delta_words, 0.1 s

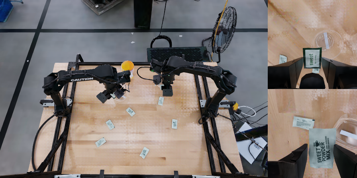R 182 883 417, 0 100 0, 3 0 100, 33. L -129 880 370, 0 100 1, 68 0 73, 37. Camera 1025, -1 91 41, 100 1 0

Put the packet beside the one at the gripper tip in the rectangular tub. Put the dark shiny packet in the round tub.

R right 2 down 3 away 4 tipaway 0 close 4 L right 1 down 3 away 1 tipaway 0 close 5
